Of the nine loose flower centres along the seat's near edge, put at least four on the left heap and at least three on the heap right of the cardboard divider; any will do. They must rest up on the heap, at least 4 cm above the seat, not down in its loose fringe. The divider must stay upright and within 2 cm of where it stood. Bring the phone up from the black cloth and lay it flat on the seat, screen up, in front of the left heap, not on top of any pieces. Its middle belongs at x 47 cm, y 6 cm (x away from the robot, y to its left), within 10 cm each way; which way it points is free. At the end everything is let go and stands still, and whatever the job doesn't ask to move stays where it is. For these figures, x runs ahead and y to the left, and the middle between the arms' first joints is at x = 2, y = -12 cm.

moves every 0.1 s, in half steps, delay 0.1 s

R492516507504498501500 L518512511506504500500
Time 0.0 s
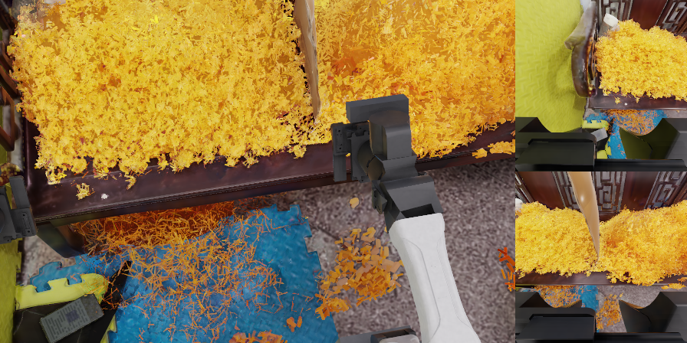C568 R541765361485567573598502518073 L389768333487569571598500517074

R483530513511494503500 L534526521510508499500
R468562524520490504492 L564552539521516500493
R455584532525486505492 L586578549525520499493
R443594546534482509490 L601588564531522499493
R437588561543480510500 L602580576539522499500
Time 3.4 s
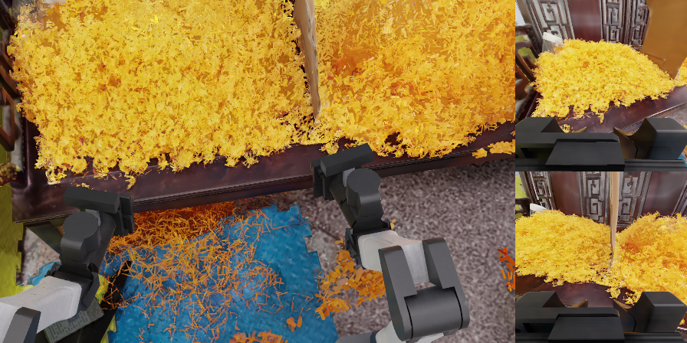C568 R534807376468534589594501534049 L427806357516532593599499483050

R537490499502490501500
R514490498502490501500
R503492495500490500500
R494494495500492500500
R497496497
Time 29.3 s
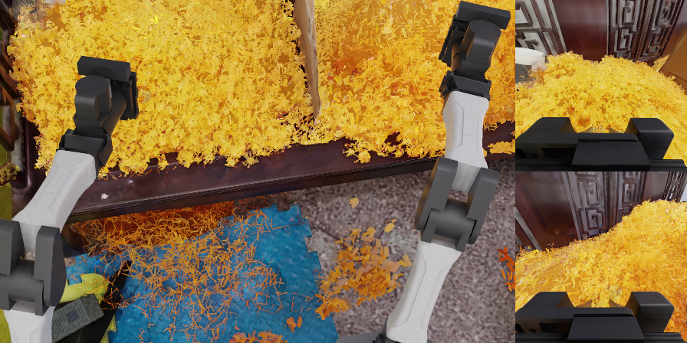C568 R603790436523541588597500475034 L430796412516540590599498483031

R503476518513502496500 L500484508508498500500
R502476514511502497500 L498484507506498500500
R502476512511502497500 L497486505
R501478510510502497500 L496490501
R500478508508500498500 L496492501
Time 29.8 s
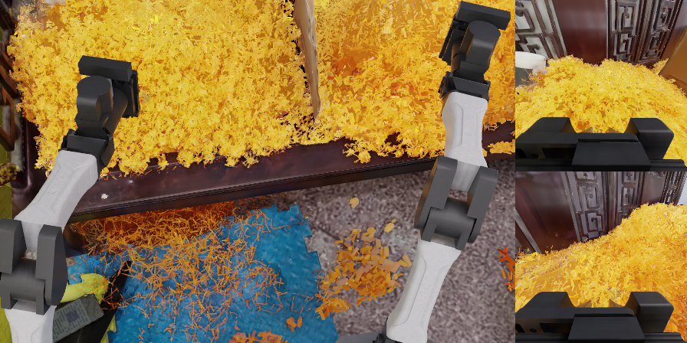C568 R604790438524538590597500474034 L430795413516536592599499484031

R498478507508500498500 L498494501
R497478505506500498500 L498494499
R497480505506500498500 L498494499
R499480502 L498496499
R501480502 L499496498
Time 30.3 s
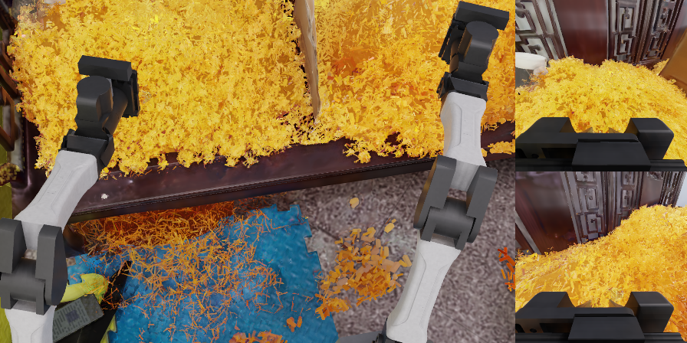C568 R603789438525536590596500474034 L430795414516536592599499484031

R501482502 L499496498
R500486500 L499496498
R500486500 L500494500
R500486500 L500494500
R500488500 L500494500
R500488500 L500494500
R500488500 L500494500
R500488500 L500494500
R500488500 L500494500
R500488500 L500494500
R500488500 L500494500
R500488500 L500494500
R500488500 L500494500
R500490500 L500494500
R500490500 L500494500
R500494500 L500494500
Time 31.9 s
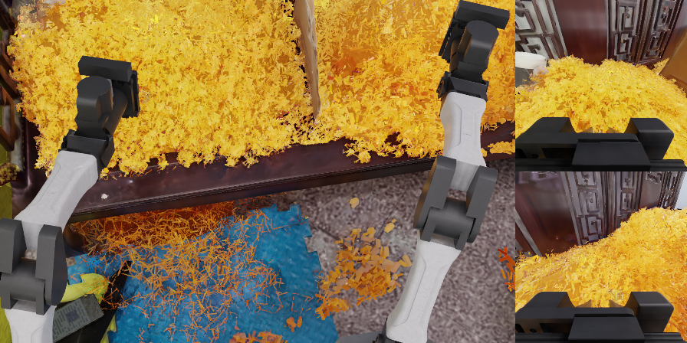C568 R603788439525535590596500474034 L430795413516537592599499484031

L500496500
L498494501
L500496500
L500496500
R499478496 L499484498
R498452494 L499474498
R468444464500492500505 L498458494
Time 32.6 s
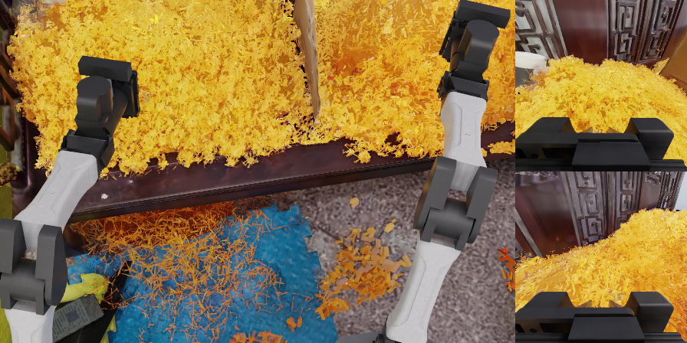C568 R603787438525535590596500474034 L430795413515537592599499484031

R436442433502486499505 L498444494
R404468403500480500508 L494444475504498499505
R385492401502474499500 L491450457506498498505
R378516405502472499507 L489472434504496499506
R380528404500470500500 L488498426
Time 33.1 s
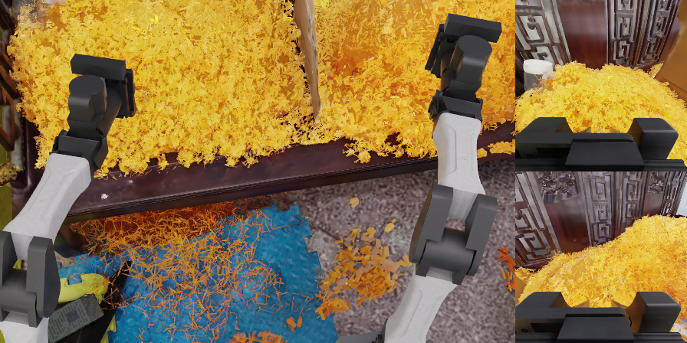C568 R590777422517535592598501481042 L429786407515537592599499484036

R386524405501472498506 L495516426504494499505
R388514406503472497500 L501524427506494498500
R384510412507472496507 L510522430508494498500
R379516415508472498505 L513514433511494497500
R371532426505472496507 L515508437513494494505
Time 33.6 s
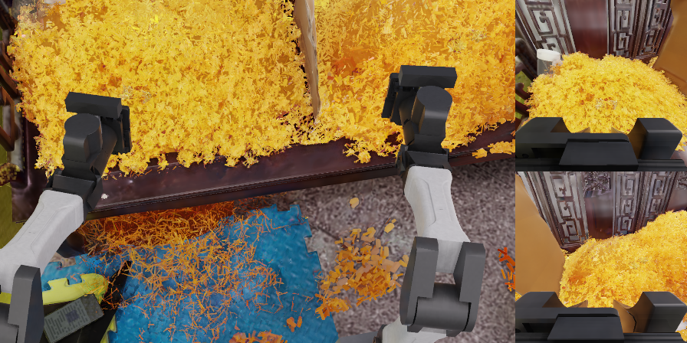C568 R565780400500535594600502499051 L427791389512539591599501487041

R369546433501474498500 L515506439513492494505
R369554445499476498507 L515508439513492494505
R372556449499480498500 L517512437511492495500
R373552452502482499505 L513516440511492495500
R375548452502484499500 L511518447511492495500
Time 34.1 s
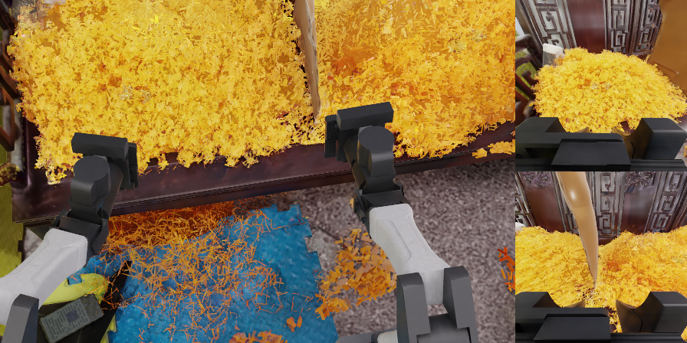C568 R532788385478535591597501523060 L430795372510537593599502489046

R375542452504486499500 L509522462508492493500
R376538454504486499500 L507526473508492493500
R385546457502488499500 L506526484508494493500
R394560461499488498500 L505526490507496494500
R433576472497496497500 L505526496507496494500
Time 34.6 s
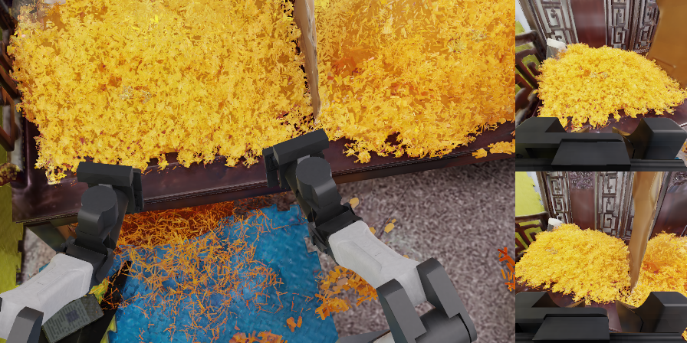C568 R505791375463531588592501538060 L431800365507535593600502492046

R461586482 L504528501505498494500
R490578495497506497500 L504536501
R504568499498508499500 L504544501
R509546502499506498500 L504542499
R506530500 L504536499
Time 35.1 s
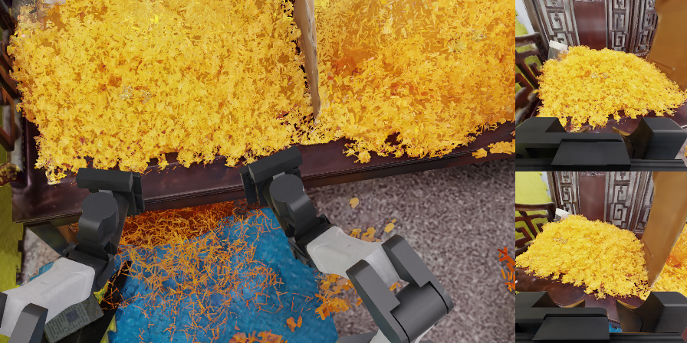C568 R497802372461532586591500541060 L431801365507531595600501492046

R504524499 L503530497
R506528498 L503530497
R507532496494502495500 L503532497
R507534494494502495500 L503532497
R507532494494502495500 L503530495
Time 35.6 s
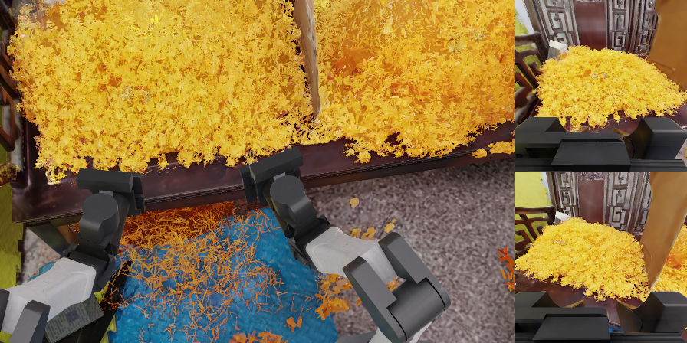C568 R497802372462531587592501540060 L431803365507531595600500492046

R507522494 L503518497
R503510497 L504504499
L503496503
L501496502
hold
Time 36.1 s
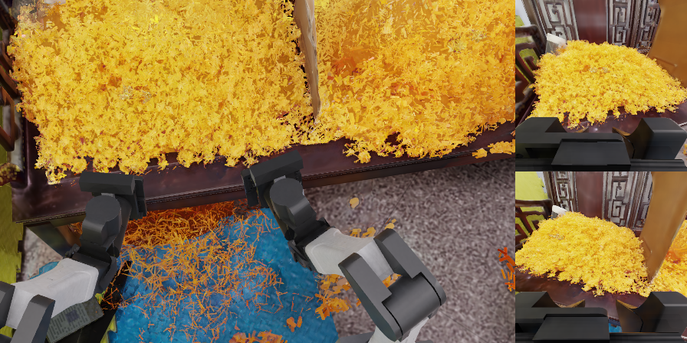C568 R498805372463533587592500539060 L432805364507532594600499492046

hold
hold
R488514524500500500494 L502512529
R478526551500500500494 L505524559
R469534570500500500490 L508532581
R463522580 L510524589
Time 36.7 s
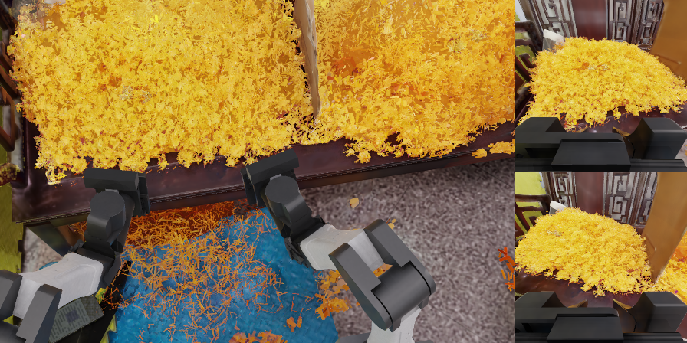C568 R496811374464535586592499539052 L433809368507534594600500493046

R471510569506498505500 L503516574506500498500
R479508556507498504500 L501512558508500498500
R489508534506498505500 L500512535506502498500
R494508523505498503500 L499508523506502498500
R497502518505498503500 L497502518506502498500
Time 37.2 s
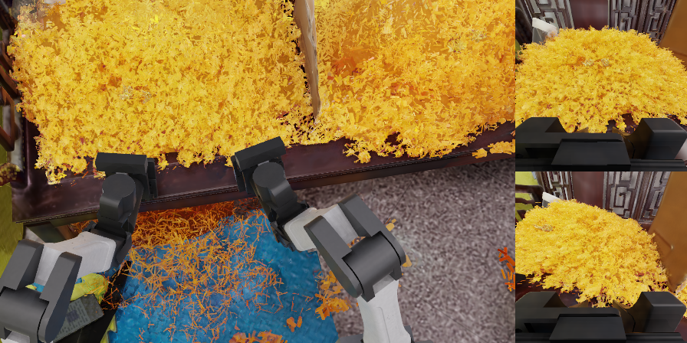C568 R492818383464536586592499539048 L434818377506535593600500494046

R497496518506498505500 L497496520506502498500
R497496518506498505500 L497498518506502498500
R498500515 L496502516
R500504515 L496504514
R502506512 L495508512
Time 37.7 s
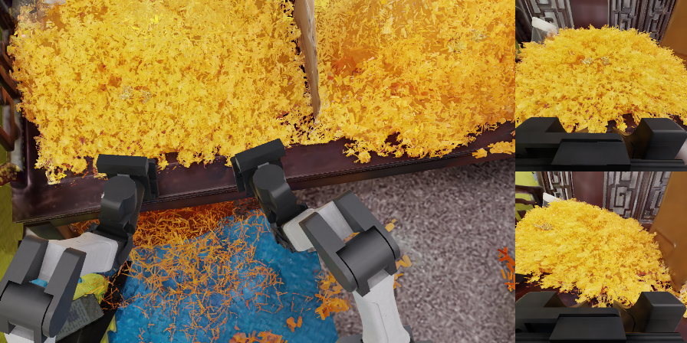C568 R491819383464533587592500539048 L434818379506532594600499494046

R501506510500498500460 L495508510501502502460
R503506510499498498460 L494508508499502502460
R502506508499498498463 L493508506499502502467
R504506507498500499485 L493508506497502503481
R504506507498500499487 L493508506497502503481
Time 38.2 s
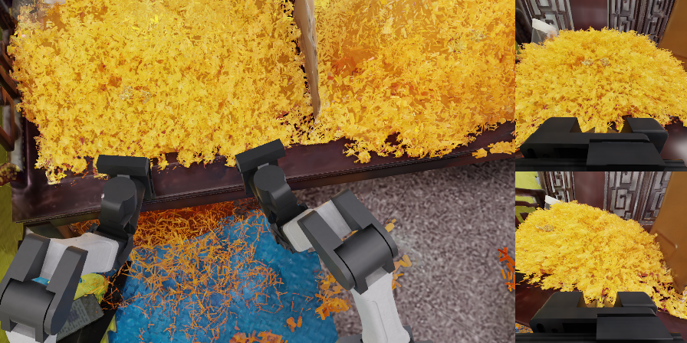C568 R491819384463532587592500539013 L435818379506531595600499494021

R504506507498500499487 L493508506497502503481
R504506505497500497487 L493508504
R502506501 L494508502
R501506498 L496508499
R501506496 L498508499
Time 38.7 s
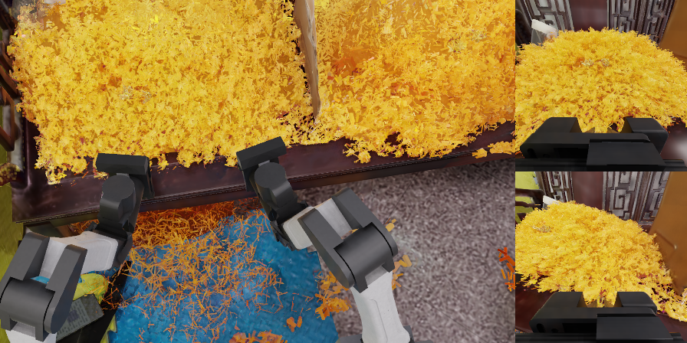C568 R491819385463532587592501539013 L434818380507530595600499493021

R501506496 L498508499
R501506496 L497508497
R501506498 L499508496
R501506496 L499508496
R501506496 L499506496
R503506495 L499506496
R503506497 L499506496
R501506496 L499506496
R501506498 L499506496
R500494500504500501490 L500498500502500499490
R499484502512500505490 L501490502508500500490
R500460500512500505490 L500478500508500500490
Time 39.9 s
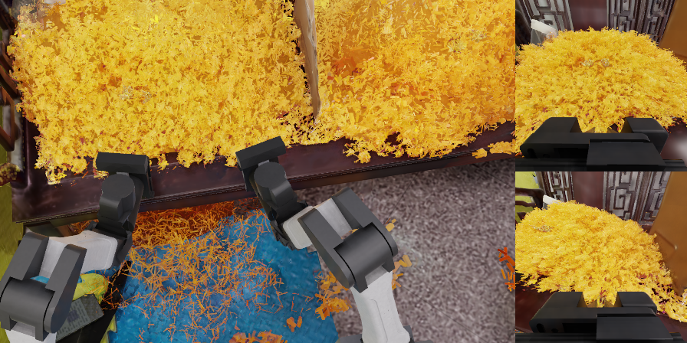C568 R491819385463532587592500539013 L434818380507531595600500493021

R501434496512500505490 L501466498508500500490
R516394491512502507490 L500446494510500497490
R529354493515504508490 L502426491512500498490
R571352508516510510490 L498398492514500498490
R612380519513518509490 L494372500518500497490
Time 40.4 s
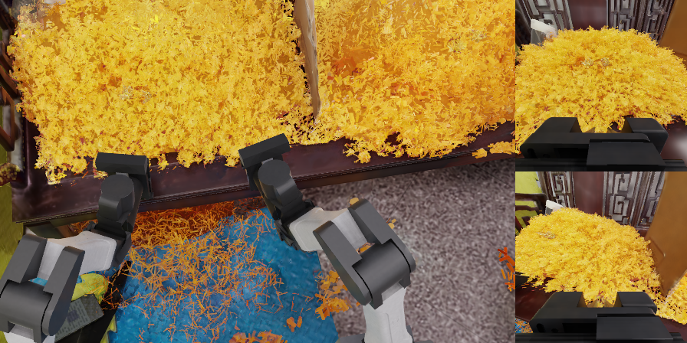C568 R495804384463529588592500539013 L433817379507533594600501492021

R646426521506524505490 L479362519517500495490
R651454517498524501490 L462370534511500495490
R641452516498520501490 L448386549505502496490
R632436521501516502490 L445394554503504497490
R628424531505516503490 L451398552501506498490
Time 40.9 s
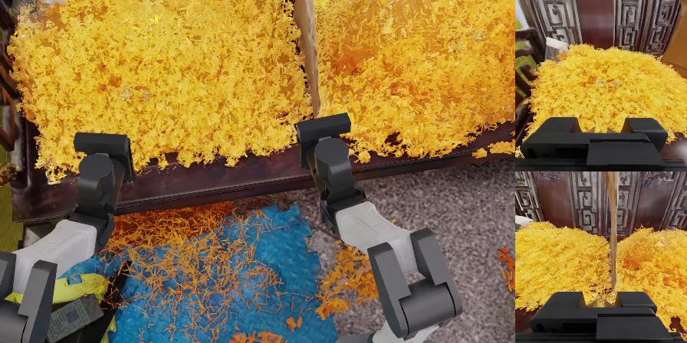C568 R528795389482532593598500519013 L423802385504533594600501496021

R627416539506516505490 L459400550501508498490
R622410553509516503490 L470402559501508498490
R622408559509516502490 L476410568501508498490
R616418574509516502490 L490434578501506498490
R613434585506516500490 L501462581499506498490
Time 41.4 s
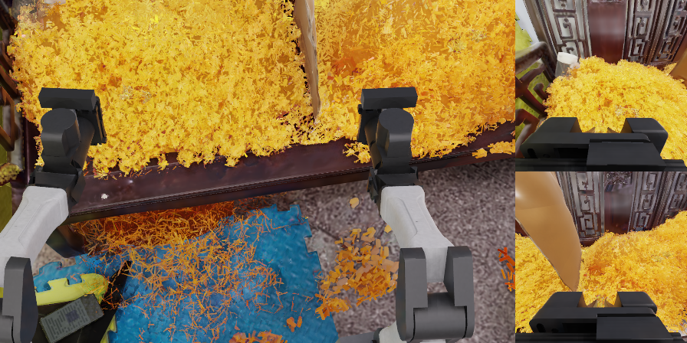C568 R557782399497534594600501503013 L414786400505534594600500495021

R605462600502516499490 L511486578498506499490
R600480606500518500490 L516488575
R596482613500518500490 L516492562
R598476617502520499490 L514492552508502498490
R599472614504522499490 L510496534510502497490
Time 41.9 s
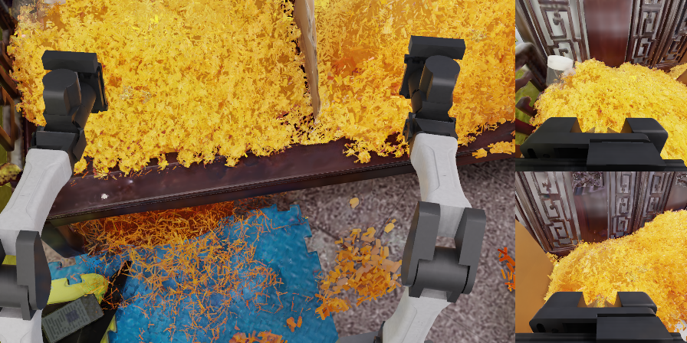C568 R578780421508538592600501491013 L414790413506539592600500494021

R597472609506522498490 L509500524510502499490
R574498580506520498490 L510496518512502498490
R553526553504516499490 L510486520514502498490
R529542527502510499490 L510478520516502497490
R516538520506506498490 L510478520518502497490
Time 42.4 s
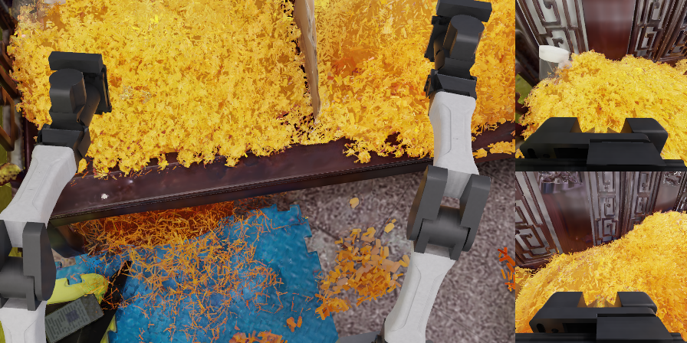C568 R591784435516540590598500483013 L415796414506542591600500494021

R514516519510506499490 L510480518516502497490
R514496519516506497490 L510484518516502497490
R515486521518506497490 L509484516514502498490
R514484519516506497490 L508484514514502498490
R514484519516506497519 L508484512512502498519
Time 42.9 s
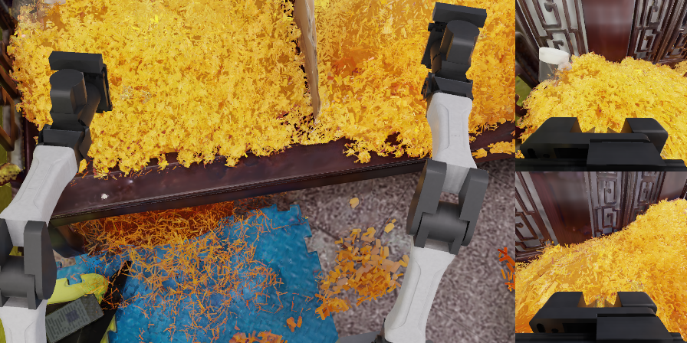C568 R591789435516543589598500483013 L415796416506540591600500493021

R513482517516506497519 L507484510512502498519
R513482517516506497518 L507484510512502498518
R513482517516506497500 L509486510511502497500
R511484517514506498500 L509484508510502497500
R508484514512504498500 L507484508510500497500
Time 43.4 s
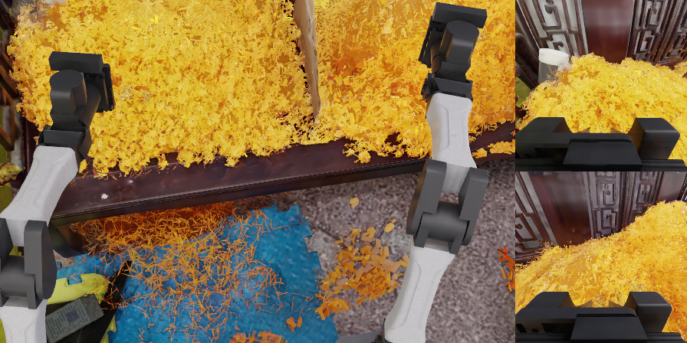C568 R591789436517541590598500482032 L415796416507538592600499493038

R507486510510502499500 L506486507508500498500
R504486507508500500500 L506488505
R502490506 L504492501
R499492502 L502494499
R498498501
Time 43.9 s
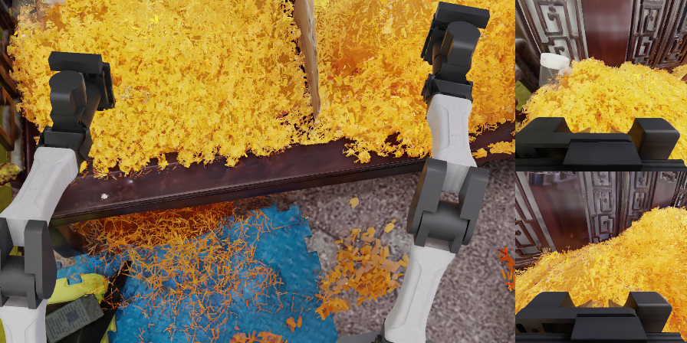C568 R593787438519536592598501480032 L415795417507535594600499493038

R496500499
R496500499
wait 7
R498482494 L499476496
R500462492 L500452494
R480452466 L496442457501488502500
R460436443 L492428423504474501500
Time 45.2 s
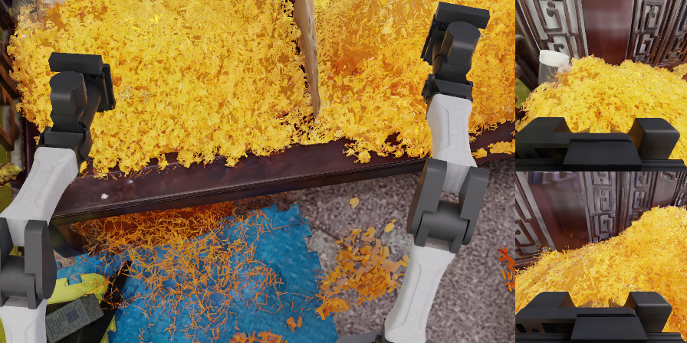C568 R593789437518538591598501480032 L415796415506538592600499494038

R437430416504500499540 L474436387509460502500
R422430406508500498540 L466450379515450502500
R410438408511500497530 L440472389520442503500
R411448412513502496508 L416490400522438504500
R418454414514504498500 L399496405522434504500
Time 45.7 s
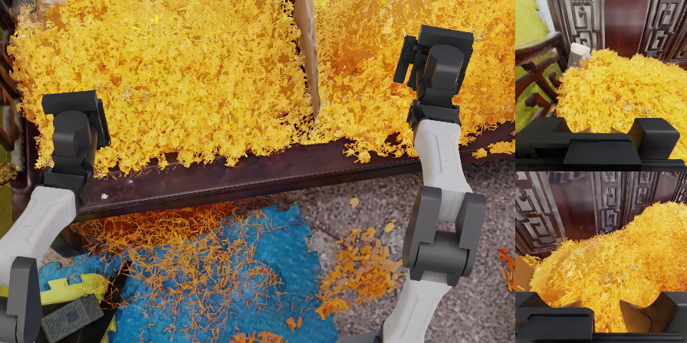C568 R580785418516542589598500482075 L411794391485539591599502515038

R426454414514506498500 L394494404522434504500
R438450425516506497500 L402488417524438503500
R448450436516508497500 L409486427526440503500
R461454453516508497500 L430494454525456501500
R470460461512508498500 L446506472521470500500
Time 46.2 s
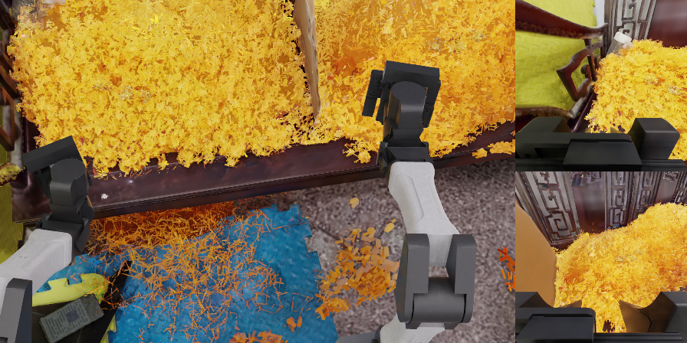C568 R564783401516541590598499483074 L395802370454536581588505547038

R479468471510506499500 L464506492519482501500
R484468475510506499500 L476506505516488499500
R491472484508506500500 L486502510513492500500
R495472491508504500500 L490502507508494500500
R499474496508504500500 L489498505506494500500
